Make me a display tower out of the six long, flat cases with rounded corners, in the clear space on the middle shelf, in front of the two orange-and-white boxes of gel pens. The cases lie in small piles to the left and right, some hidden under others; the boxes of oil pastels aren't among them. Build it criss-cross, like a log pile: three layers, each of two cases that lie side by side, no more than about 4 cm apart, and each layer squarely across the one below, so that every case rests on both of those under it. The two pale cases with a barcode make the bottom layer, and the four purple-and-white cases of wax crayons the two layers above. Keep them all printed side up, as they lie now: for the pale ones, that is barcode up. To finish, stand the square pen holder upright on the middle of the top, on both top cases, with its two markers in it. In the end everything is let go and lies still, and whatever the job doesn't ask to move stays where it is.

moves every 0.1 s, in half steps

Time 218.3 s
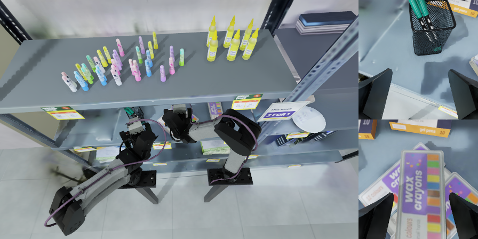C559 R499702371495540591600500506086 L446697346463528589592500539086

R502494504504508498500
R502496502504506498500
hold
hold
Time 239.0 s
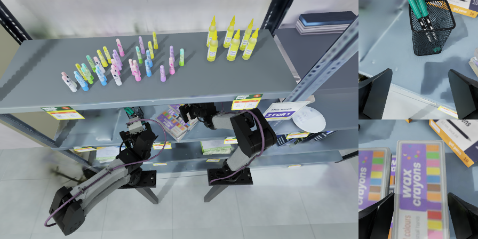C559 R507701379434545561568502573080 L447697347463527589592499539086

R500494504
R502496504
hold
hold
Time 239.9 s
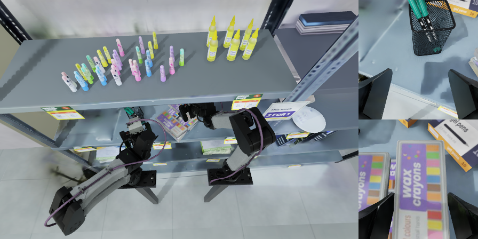C559 R507700381434542562568501573080 L447697347463527589592499539086

R507534493
R507536489
R509540487494502497490
R510546485492502497490
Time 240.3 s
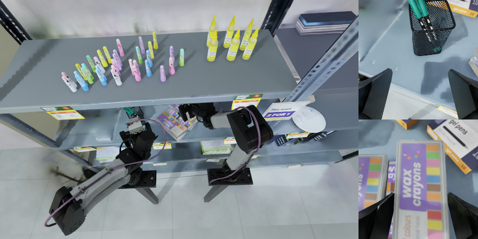C559 R506701382433541562568500573080 L447697347463527589592499539086

R512548483492502495490
R512542481492502495490
R512536481492502497490
R512532481492502497490
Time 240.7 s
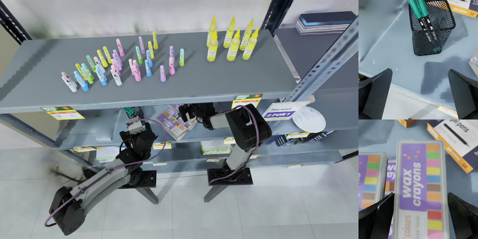C559 R506703382433540563568500573080 L447697347463527589592499539086

R512532481492502495490
R512534481490502495490
R512536481490502495490
R510532483490502495490
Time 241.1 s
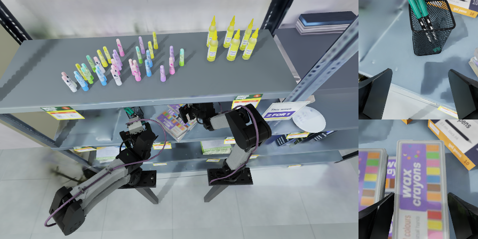C559 R507705381434542562568501573080 L447697347463527589592499539086

R507522489494502497490
R504510496
R502504498
R502504500
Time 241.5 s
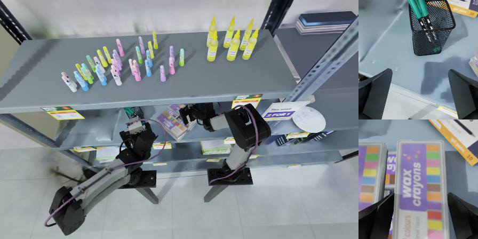C559 R507706380434543561568501573080 L447697347463527589592499539086

R502504500
R502504498
R502504498
R502504498
R502504498
R502504498
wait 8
R500502498498500500514 L507492511504496496500
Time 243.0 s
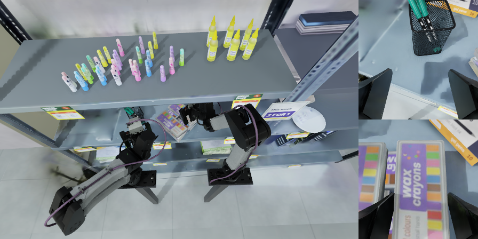C559 R507706380434543561568501573080 L447697347463528589592500539086

R500502498498500500507 L516484522511492495500
R500502498498500500506 L521480530513488493500
L523468536519486488500
L523464534521484488500
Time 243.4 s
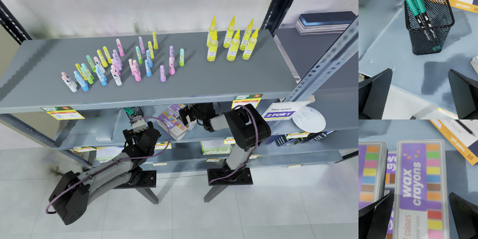C559 R507706380434543561568501573086 L448699349460529587591503541086

L521468530521482490500
L523468532521482488500
L525466537526480484500
R507480495 L517468536526484484500
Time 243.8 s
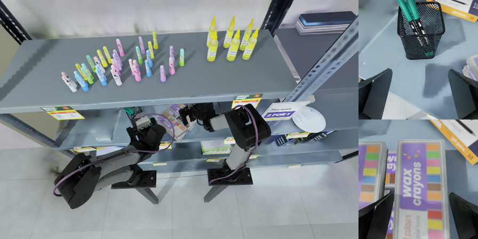C559 R507707380434544561568501573086 L452698353455527585588501547086

R511456489 L509476533523486486500
R530434483502504500500 L496488524517490492500
R542410482506506503500 L488494517510492497500
R566428480506514503500 L485500509504494502500
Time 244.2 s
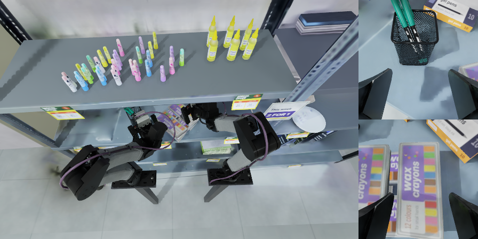C559 R512698378436542564571501571086 L452697357453524585587495550086

R581462472502518502500 L486508501499496506500
R588488462498520500500 L486514497497498508500
R559496470496512500500 L488514497497498506500
R556492477502514502500 L486514495495500506500
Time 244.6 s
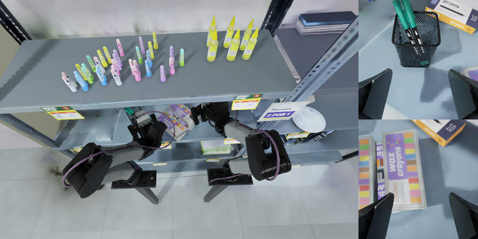C559 R524695374443543570578501562086 L452697358451524584586496551086

R562494480504516502500 L488514495495500506500
R581500474504520504500 L489516493495500506500
R556490483506514505500 L493516493495502506500
R550490479506514505500 L491516493495502506500
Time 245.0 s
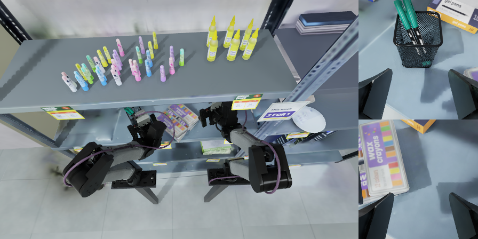C559 R536697371453543578586501551086 L451698358451524584586498551086

R553496473506514503500 L493514493495500506500
R563502468506518503500 L493514493
R551498475506516503500 L495512493
R534498477506510503500 L495510493
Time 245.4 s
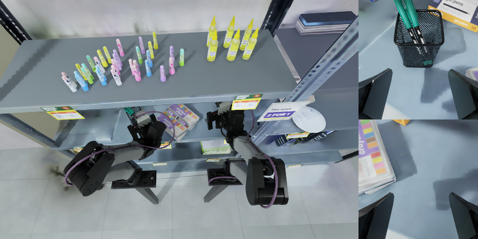C559 R546698367463541583591501540086 L450699357450524583586499551086

R528498479504508502500 L494508495
R530498479504510502500 L496506496
R524498482504508502500 L498502498
R516498483504504502500
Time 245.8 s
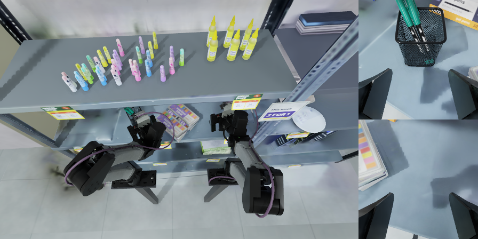C559 R552699365469541586594501533086 L450699357450524583586500551086

R513498487504504502500
R511496487
R509494489504502502500
R509494489504502502500
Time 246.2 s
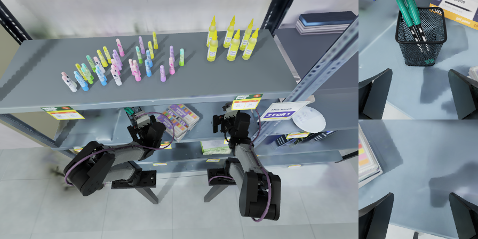C559 R555700363473541587596501529086 L450700357450524583586501551086

R507494491
R503494492
R497494494
R492492495506496501500
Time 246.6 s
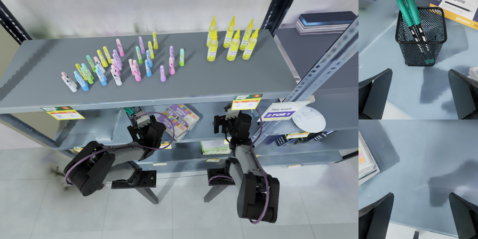C559 R556700362475541588596501527086 L450700357450524583586501551086

R492492497506496501500
R492490497506496501500
R496488500506496501500
R494490499504496500500
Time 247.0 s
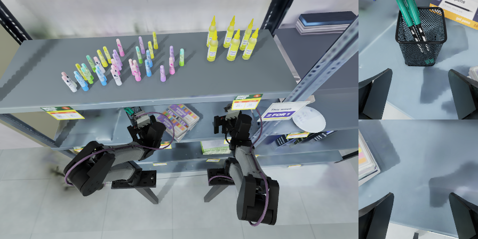C559 R556699362474539588596501527086 L450700357450524583586501551086

R494496499
R496500500
hold
hold
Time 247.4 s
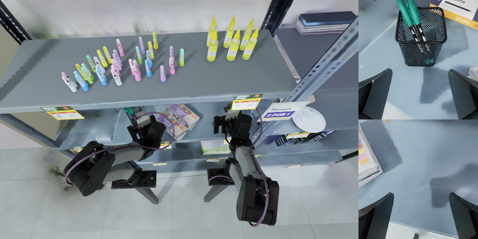C559 R555699362473539588596501529086 L450700357450524583586501551086

hold
hold
hold
L499518510500502498500
L500536520498504498500
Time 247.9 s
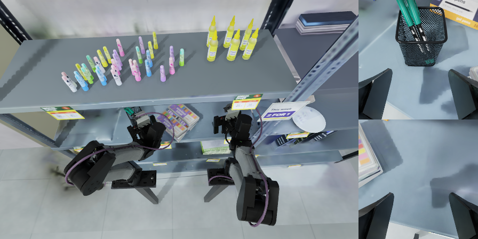C559 R555699362473539588596501529086 L449701357450524583586501552086

L499536526
L507522531503508494500
L511500533509508489500
L511496533511506489500
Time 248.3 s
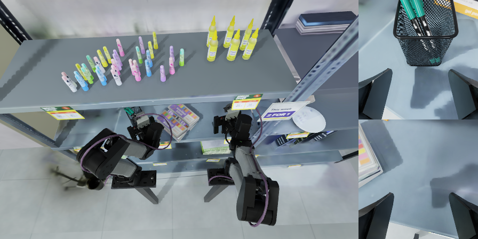C559 R555699362473539588596501529086 L447706359449526582585504552086

L509500527507506493500
L508502523505506494500
L508500521505508494500
L506500521505506494500
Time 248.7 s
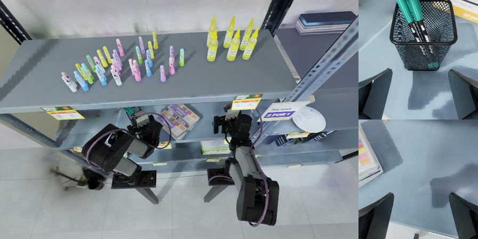C559 R555699362473539588596501529086 L447707361449525582585503552086

L506502519502508496500
L508502521502508496500
L506502521502508496500
L506502521503506494500
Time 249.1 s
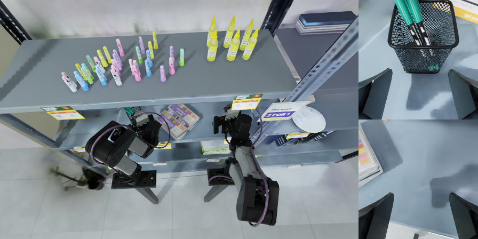C559 R555699362473539588596501529086 L446707363449525582585503552086

L506500523503506494500
L506500525503506494500
L505500527502508496500
L507496529504508496500
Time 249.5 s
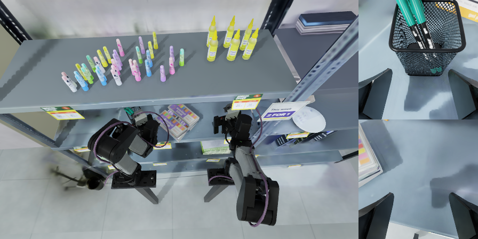C559 R555699362473539588596501529086 L444709364448526582585504552086

L511492531505508494500
L513490531507510493500
L510490537507510493500
L508490543507508495500
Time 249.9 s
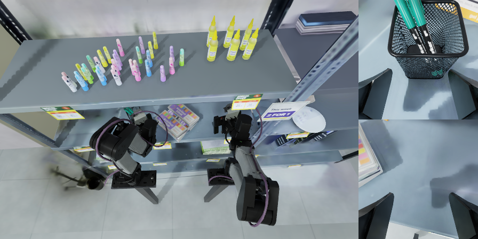C559 R555699362473539588596501529086 L443709365449526582585504552086

L505488547507508495500
L507484549507508495500
L510482545509508493500
L510484543509508495500
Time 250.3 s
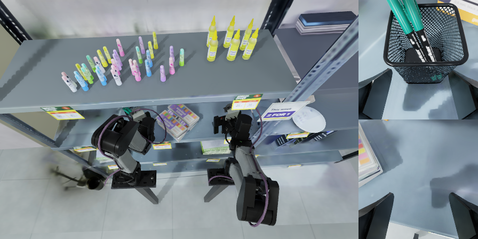C559 R555699362473539588596501529086 L441709368449527582585504552086

L506486539509506495500
L504484541508504497500
L506480539510504497500
L511482535508506497500
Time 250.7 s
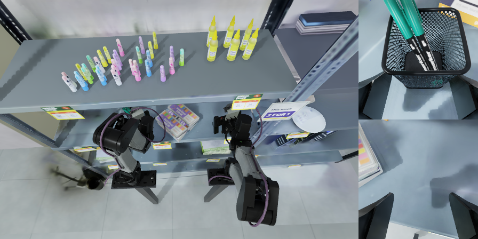C559 R555699362473539588596501529086 L439709369448527581585505553086

L513484531509506495500
L513484529509506495500
L513484529509506495500
L513484527509506495500
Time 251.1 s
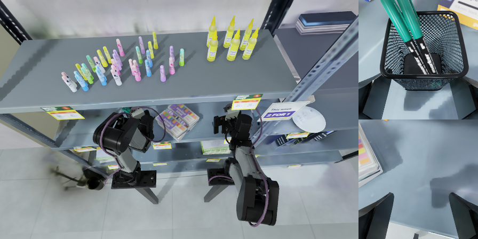C559 R555699362473539588596501529086 L440709371449526582585503552086

L512486523509506495500
L509492515504504496500
L503498506
L502500504
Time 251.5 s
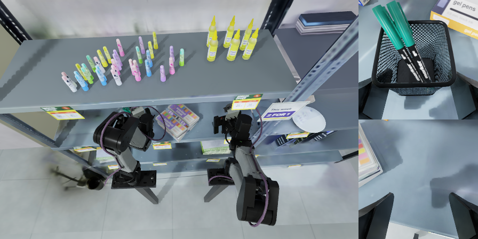C559 R555699362473539588596501529086 L441707373451525583586501551086

hold
hold
hold
hold
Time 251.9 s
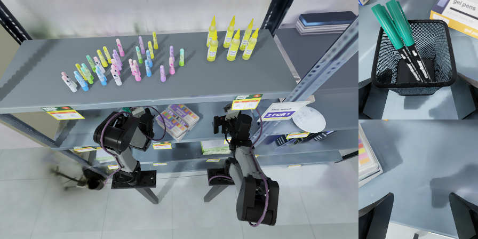C559 R555699362473539588596501529086 L441708373451525583586501551086

L496498498500500500472
L490498495500500500472
L492498495500500500482
L495498493500500500485
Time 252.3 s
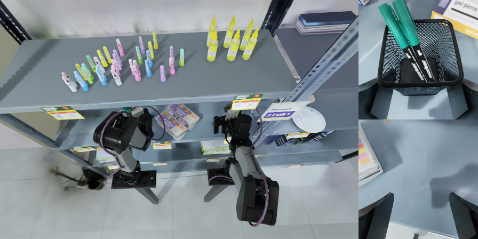C559 R555699362473539588596501529086 L440708373451525583586501551073

L499476494500500500485
L499454494500500500485
L506432497502504500490
L516426500500506502490
